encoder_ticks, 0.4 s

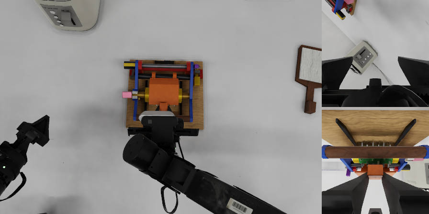R joints 61 101 64 -16 48 44, 314 -2 95, 84 -1 -54, 0 100 0, 22. L joints 9 40 42 -42 16 -41, 245 288 174, 77 -15 -62, -37 68 -63, 87. Camera 160 5 759, 24 0 -97, 2 -100 0
2744,3199,2780,1863,2597,2551,22,2148,2500,2520,1572,2230,1586,87

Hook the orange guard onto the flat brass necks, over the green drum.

2748,3206,2771,1858,2588,2570,18,2148,2500,2520,1572,2230,1586,88
